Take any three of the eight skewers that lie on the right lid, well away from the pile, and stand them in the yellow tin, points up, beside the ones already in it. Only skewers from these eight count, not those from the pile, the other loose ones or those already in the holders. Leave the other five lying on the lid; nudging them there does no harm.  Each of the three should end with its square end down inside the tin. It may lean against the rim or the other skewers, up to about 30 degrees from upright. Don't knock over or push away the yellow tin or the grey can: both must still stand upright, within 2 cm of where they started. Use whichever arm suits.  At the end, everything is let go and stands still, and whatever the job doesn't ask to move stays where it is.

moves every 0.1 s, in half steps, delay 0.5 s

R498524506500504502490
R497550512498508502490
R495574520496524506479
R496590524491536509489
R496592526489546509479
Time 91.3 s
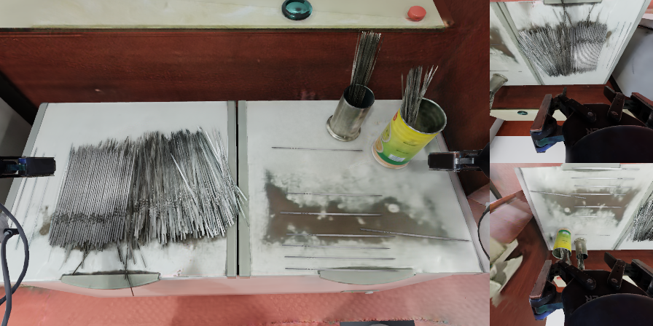C562 R602630325500588548400500498088e592588175 L400629320501588547400501499088e418588171

R498590526487552509489
R498586528487554511479
R500584528489554511488
R500584528489554511479
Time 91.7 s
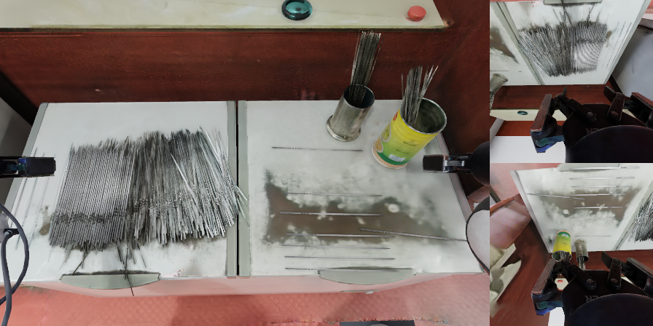C562 R601639327500589546400497505068e591585178 L400629320501588547400501499088e418588171

R498584528489552513489
R496586526489552513479
R496586528489552513489
R496584528489554513489
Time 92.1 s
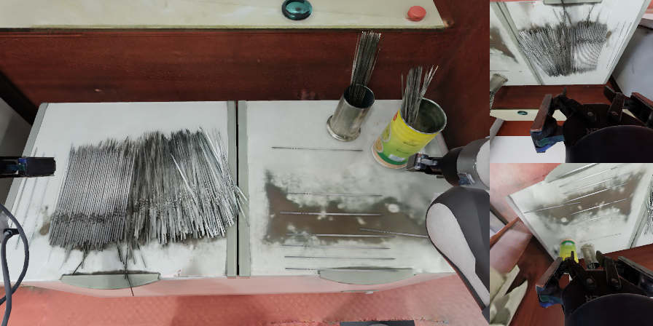C562 R600652329506592539405494531047e586578186 L400629320501588547400501499088e418588171

R496584530489554513500
R494582532489554513500
R494580536489552515500
R493580538489552515500
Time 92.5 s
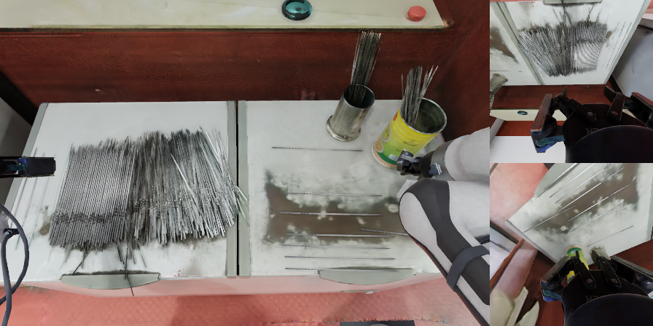C562 R600665332510595531416491554027e582571199 L400629320501588547400501499088e418588171

R492582538489552515500
R492582538487554515500
R490584537487554515500
R490584537489552515500
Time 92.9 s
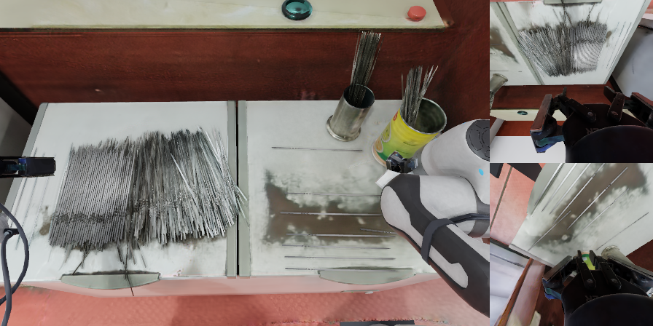C562 R600678334511597523434490575025e580565213 L400629320501588547400501499088e418588171

R492586538489552515500
R494586536489552513500
R494586536489552513500
R494582536491544511500
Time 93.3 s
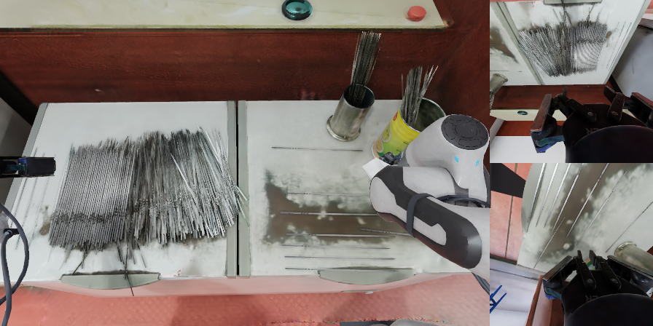C562 R599690336510599513457492590025e581562230 L400629320501588547400501499088e418588171

R494574534493534510500
R496564530494526506500
R496548526496520504500
R499536522498514502500
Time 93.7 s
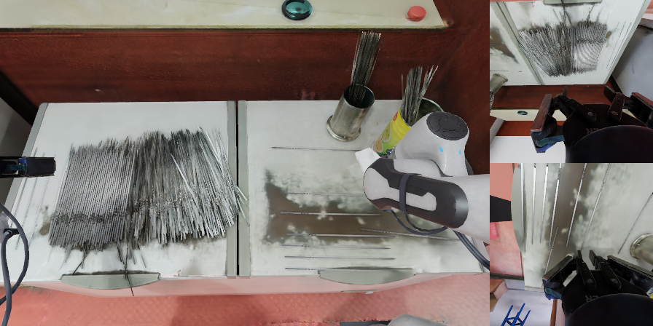C562 R597702339505600505483496598025e587562247 L400629320501588547400501499088e418588171

R501528520500508500500
R505524516
R505520514
R505520512
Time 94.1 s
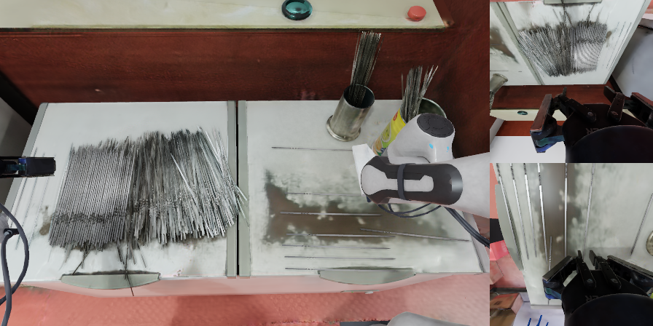C562 R596713342500600500498500600025e593565259 L400629320501588547400501499088e418588171

R503520512
R503520512
R503516512
R501510512
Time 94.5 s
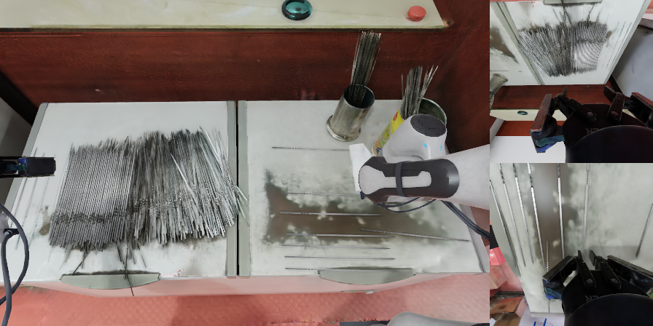C562 R596717343500600499501501600025e596567265 L400629320501588547400501499088e418588171

R501506512
R499502510
R499500510
R499500508
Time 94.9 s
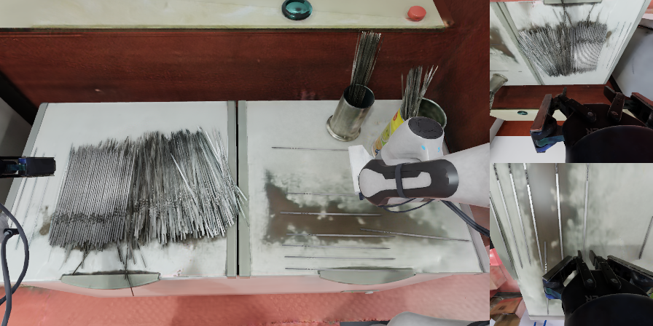C562 R596720343500600499501501600025e597568267 L400629320501588547400501499088e418588171

R500500504
hold
hold
hold
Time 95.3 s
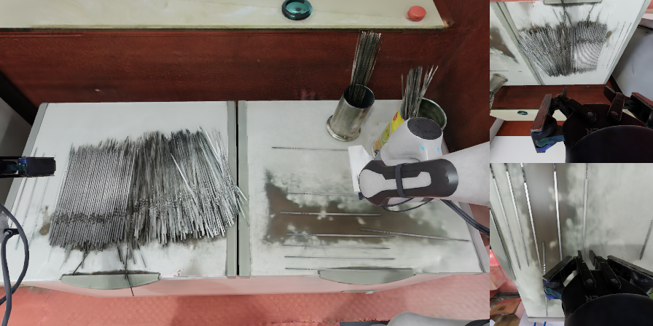C562 R596720344500600499502501600025e598568269 L400629320501588547400501499088e418588171

R502510500
R504518500
R502518500
R502520500
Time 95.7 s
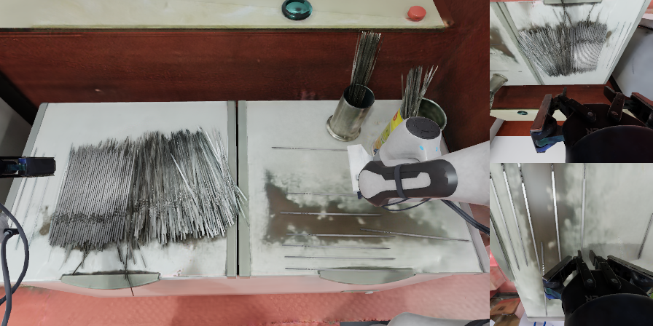C562 R596720345500600500502500600025e598569269 L400629320501588547400501499088e418588171

R500520500
R500514500
R500512500
R500510502
R500508502
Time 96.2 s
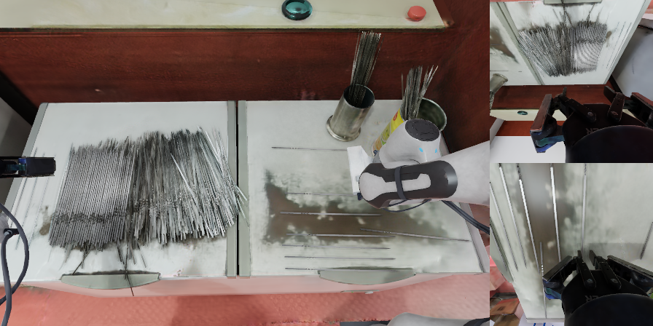C562 R597723345500600500502500600025e598569271 L400629320501588547400501499088e418588171

R500506502
R500506500
R500506500
R500506500
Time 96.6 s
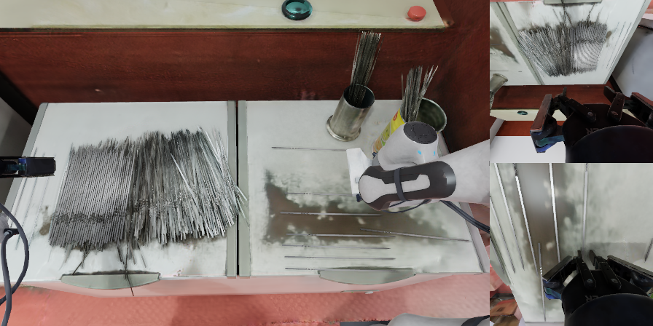C562 R597725345500600500502500600025e599571273 L400629320501588547400501499088e418588171

R500506500
R500508500
R500508498
R500508498
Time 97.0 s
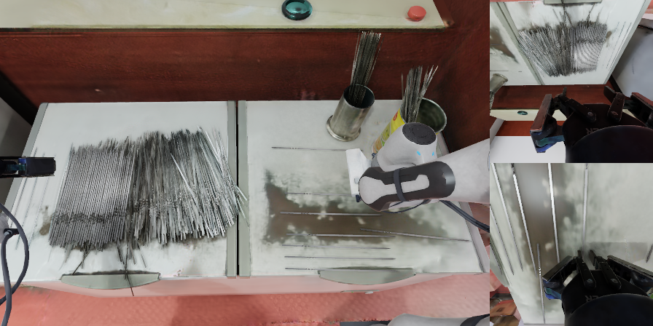C562 R597726345500600500502500600025e600571274 L400629320501588547400501499088e418588171

R500508498
R498508498
R498508498
R498508498
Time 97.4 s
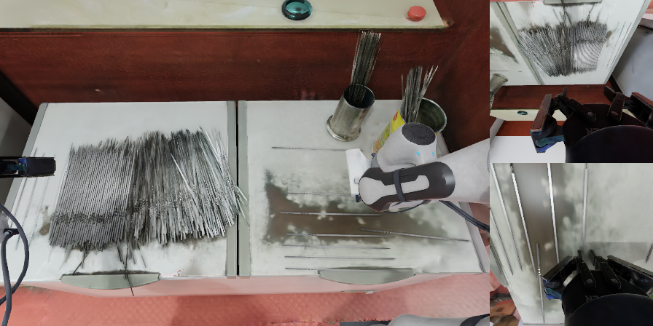C562 R597726345501600500502500600025e600571274 L400629320501588547400501499088e418588171

R498508498
R498508498
R498508498
R500508498
R498508498
R498508498
R498508498
R498508498
R498506498500502502495
R498502498500502502495
R498502498500502502485
R498502494498500502490
R499502492498500502480
R499502492498500502490
R499502492498500502490
R501502490
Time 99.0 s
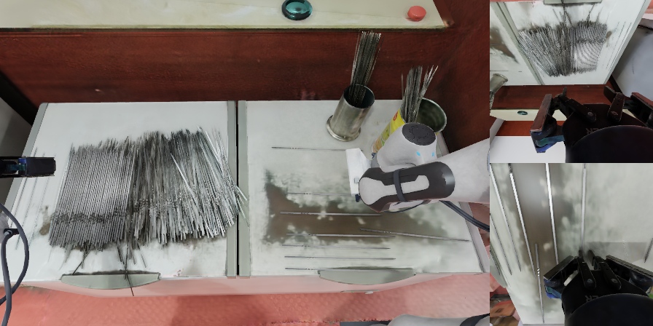C562 R597726346501600501502499600020e600571274 L400629320501588547400501499088e418588171

R501484492
R501466492
R504428498498498498498
R508388505499496492498
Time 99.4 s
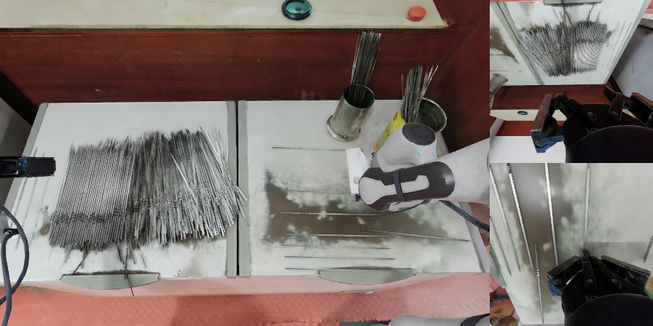C562 R597726346501600501502499600003e600571274 L400629320501588547400501499088e418588171

R515352515504488476498
R519328521506482464498
R519326519509478454498
R517332517509478449498
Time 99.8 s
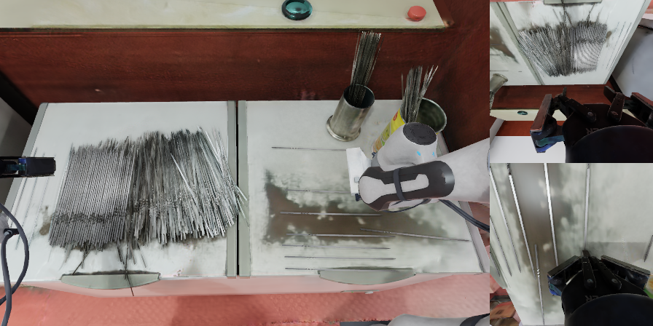C562 R597725346499600500503500600003e599570272 L400629320501588547400501499088e418588171

R515342515512478445498
R515346515512478445498
R515348515512478445498
R517348515512480445498
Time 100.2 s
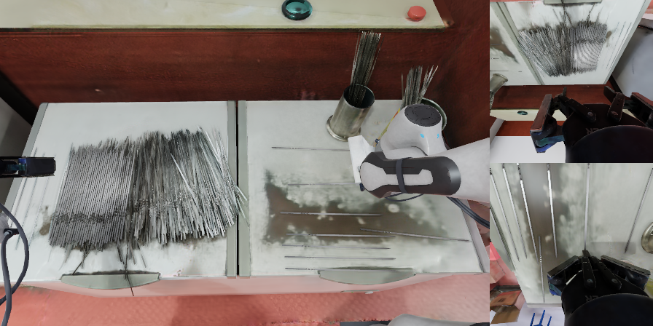C562 R599708350511599502496499600003e593566262 L400629320501588547400501499088e418588171

R517346517514480445498
R517344517514480445498
R517342517514480445498
R515342517514480445498
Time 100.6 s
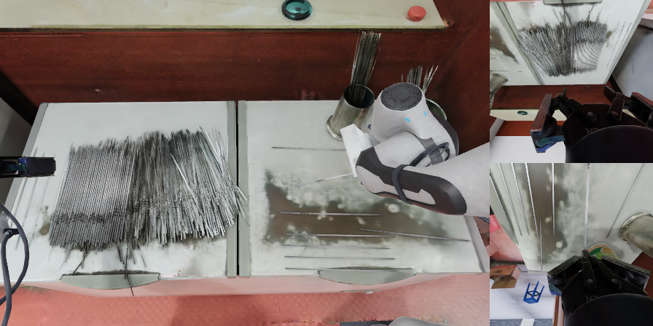C562 R600688354535593509483497598003e586562250 L400629320501588547400501499088e418588171

R515342517514480443498
R515342517514480443498
R515344519514480445498
R517342519516478445498
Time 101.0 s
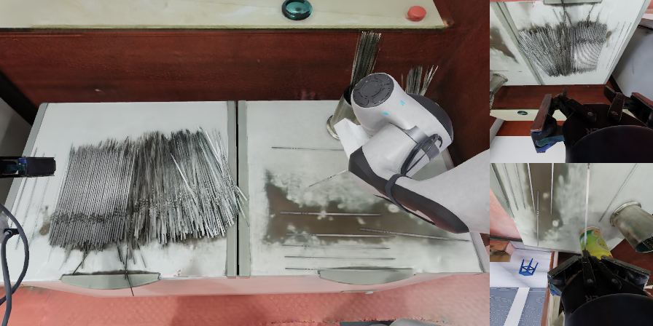C562 R602670358555581519470498596003e582562241 L400629320501588547400501499088e418588171

R519342521514478445498
R521342521514478443498
R522344524512480443498
R524344528510480443498
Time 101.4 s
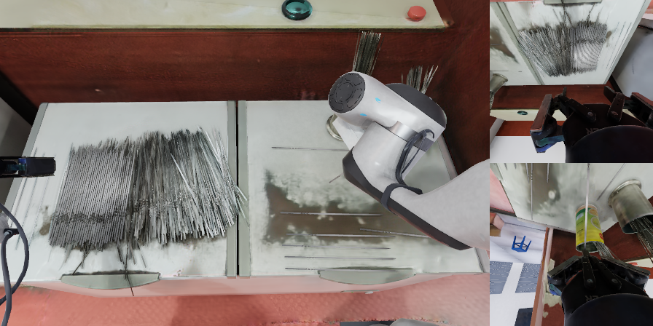C562 R603651362571564530459503591003e578562235 L400629320501588547400501499088e418588171

R530348534510480443498
R533350540510480443498
R544356555507482448498
R550362569507484454498
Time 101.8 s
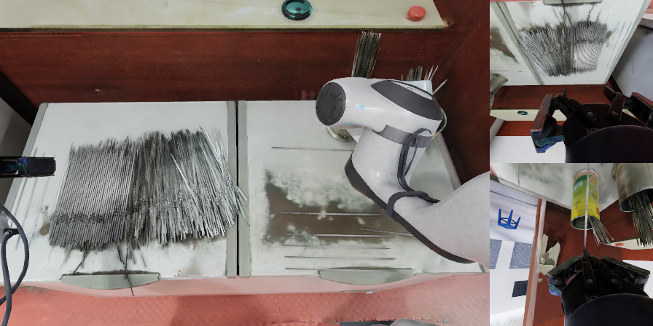C562 R605633368580542543450508586003e576562231 L400629320501588547400501499088e418588171

R553394580504490470498
R552430586501494482498
R545460581499496490498
R543492583496498494498
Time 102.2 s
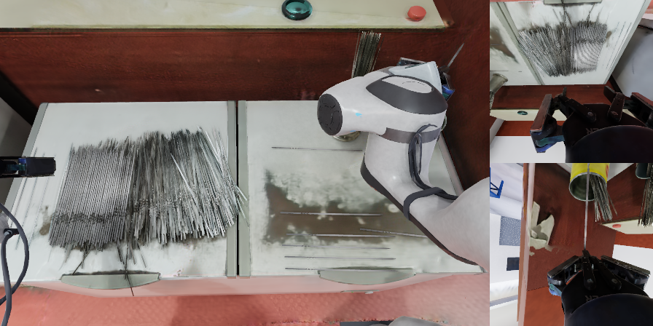C562 R610615375583519553444517581003e575563231 L400629320501588547400501499088e418588171

R545512581
R538514567
R533528546
R526536530
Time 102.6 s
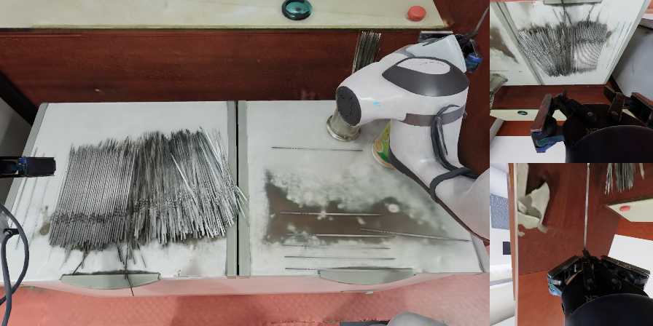C562 R618604385582507556443521580003e577562236 L400629320501588547400501499088e418588171

R517550509506500496498
R512558495506500496498
R511554487506500494498
R509556479506502494498
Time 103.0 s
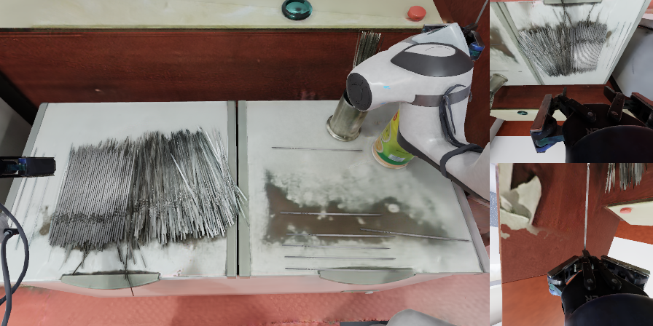C562 R624610395582510557443524578003e582562246 L400629320501588547400501499088e418588171

R508558476507502492498
R503550478507500492498
R501556480507500492498
R501560480506500494498
